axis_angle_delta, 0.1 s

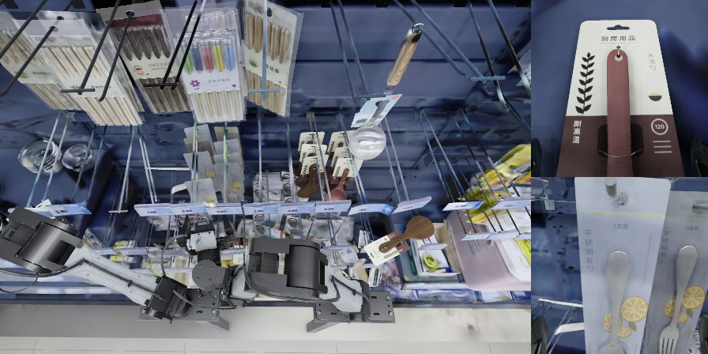R 202 164 953, 98 18 1, 18 -98 3, 94. L 222 695 797, 55 51 -66, 67 -74 -1, 93. Camera -102 -6 1707, 49 1 -87, 1 -100 -1

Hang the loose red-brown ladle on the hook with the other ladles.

right gripper: 9.5
left position: 0.0 0.1 0.0; rotation: 0.13 0.23 0.97 0.2; gripper: 9.3
